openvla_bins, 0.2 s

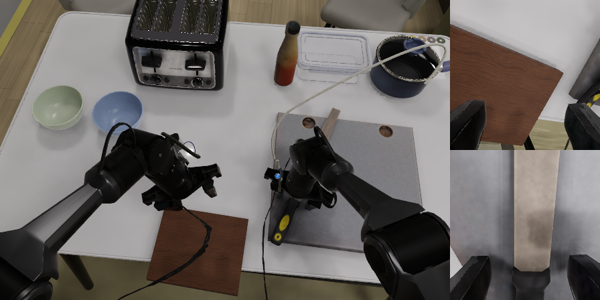R 163 115 889, 1 49 87, 90 37 -22, 55. L -62 97 766, 30 44 85, 92 -37 -13, 56. Camera 866, 0 -49 -87

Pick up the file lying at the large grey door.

131 112 116 133 124 133 176 146 127 134 138 127 145 174
